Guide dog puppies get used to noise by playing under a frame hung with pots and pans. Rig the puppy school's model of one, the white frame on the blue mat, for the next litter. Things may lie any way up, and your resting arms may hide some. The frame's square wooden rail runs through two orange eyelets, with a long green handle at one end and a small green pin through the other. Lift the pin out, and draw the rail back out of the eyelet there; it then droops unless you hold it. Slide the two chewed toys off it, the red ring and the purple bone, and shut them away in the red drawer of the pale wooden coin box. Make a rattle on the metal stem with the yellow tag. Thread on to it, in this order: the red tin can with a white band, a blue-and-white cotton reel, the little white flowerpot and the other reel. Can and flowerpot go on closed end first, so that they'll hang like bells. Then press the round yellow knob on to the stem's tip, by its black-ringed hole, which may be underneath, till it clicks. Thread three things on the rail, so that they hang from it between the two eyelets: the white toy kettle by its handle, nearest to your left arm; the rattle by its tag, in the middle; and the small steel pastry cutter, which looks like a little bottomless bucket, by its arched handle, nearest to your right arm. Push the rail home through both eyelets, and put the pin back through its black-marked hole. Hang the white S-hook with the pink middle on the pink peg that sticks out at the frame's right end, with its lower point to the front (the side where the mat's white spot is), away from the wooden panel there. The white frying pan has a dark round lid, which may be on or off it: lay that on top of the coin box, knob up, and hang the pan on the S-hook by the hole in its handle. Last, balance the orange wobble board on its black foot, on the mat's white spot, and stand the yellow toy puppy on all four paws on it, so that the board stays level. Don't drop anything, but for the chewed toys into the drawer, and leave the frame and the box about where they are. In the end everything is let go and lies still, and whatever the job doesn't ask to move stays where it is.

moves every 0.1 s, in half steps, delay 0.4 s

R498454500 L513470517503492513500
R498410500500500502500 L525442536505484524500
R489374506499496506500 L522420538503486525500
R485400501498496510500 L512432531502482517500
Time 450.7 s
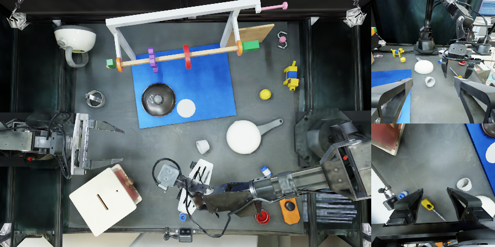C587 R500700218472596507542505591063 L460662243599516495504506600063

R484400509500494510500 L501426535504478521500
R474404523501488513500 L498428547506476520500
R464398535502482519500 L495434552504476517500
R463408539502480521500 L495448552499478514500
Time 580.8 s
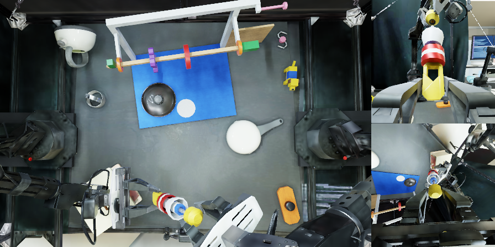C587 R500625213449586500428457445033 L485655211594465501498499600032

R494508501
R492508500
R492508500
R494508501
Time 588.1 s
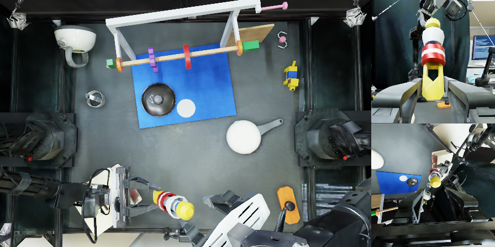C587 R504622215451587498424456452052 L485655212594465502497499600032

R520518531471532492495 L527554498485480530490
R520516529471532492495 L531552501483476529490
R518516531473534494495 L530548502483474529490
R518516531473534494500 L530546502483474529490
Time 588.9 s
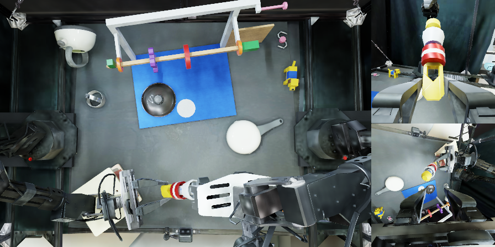C587 R509629227458590488409458504046 L491668215596491526475509596032

R519516525473534492500 L529542517481474529490
R517518524473534492500 L529540519481474529490
R517518524473536492500 L531540519481476529490
R517518524473536494500 L529542519479476528490
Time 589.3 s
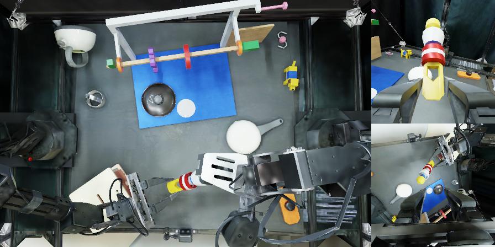C587 R512633233459589482411466531046 L495677217591511540459512590032

R515516524473536494500 L532542521480476526490
R517518524473536494500 L533542519480476526490
R517518524473536494500 L537540520480478526490
R515520524473536494500 L537542518480478526490
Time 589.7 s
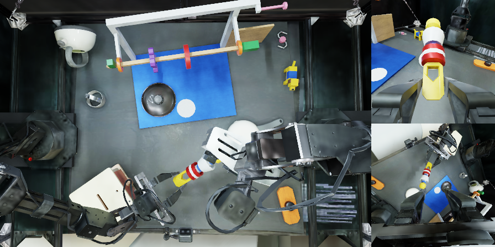C587 R515637238459588477419477554046 L499685222579532552442511581032

R516520522475534494500 L537546516480478524490
R514514519479528495500 L532542511483482521490
R512512513482522496500 L529534506484486515490
R507506506490512498500 L522514503490492506490
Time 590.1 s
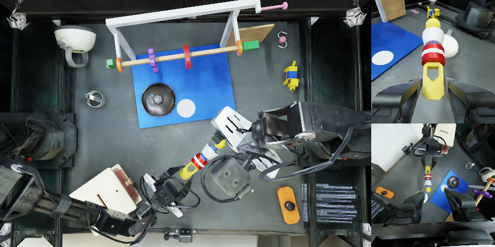C587 R517641243457586473434490574046 L504695226563552558429507570032

R502502498494506501500 L515508497
R501498496 L511508496
R501498496 L511512496
L511510496
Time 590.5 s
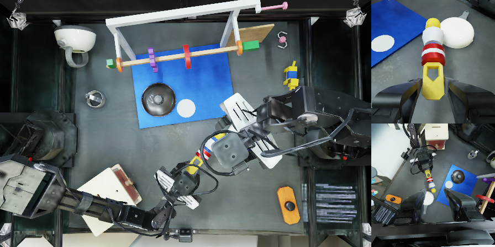C587 R519643247455585471445500584046 L507703229550563559421504562032

R501498496 L511506496
R501496496 L509506496
R499498496 L507510497
L506506499500504498490
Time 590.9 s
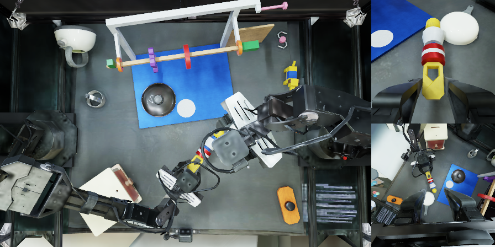C587 R520643247455584471446500584046 L507706229549564559421504561032

L506500499
L506498499
L504496501
L504494501
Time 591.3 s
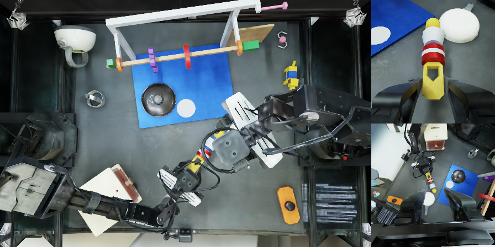C587 R519643246455584471446500584046 L508709228550564559421505562032

L504494501
L504494501
L505494503
L504494501
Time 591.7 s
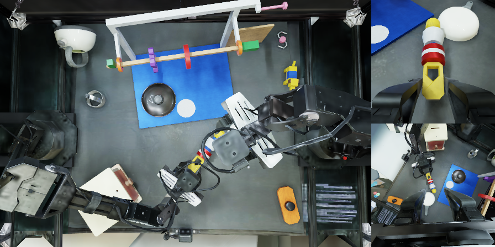C587 R519643246455584470446501584046 L508709228550564558422505562032

L506492501
L506492501
L504494501
L504494501
L504494501
L504494501
L504494501
L504494501
L504494501
L504494501
L504494501
L504494501
L504494501
L504494501
L504494501
L504494501
L504494501
L503504503
L503510503
L502514502
L504512501
L503504503
hold
L504496501502500498519
L504496501502500498519
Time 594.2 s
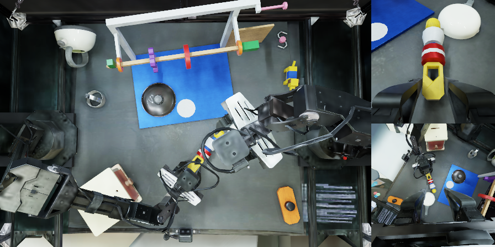C587 R519643246455584470446501584046 L508712228550564558422505562032

L504496501502502498513
L507492497
L505494497
L507492497
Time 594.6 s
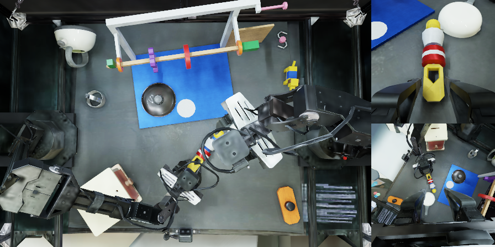C587 R519643246455584470446501584046 L507713229549564559421504562048

L505494497
L497468487
L486442472
L485426466497502495500
L479412465497502493500
L473408472501500494500
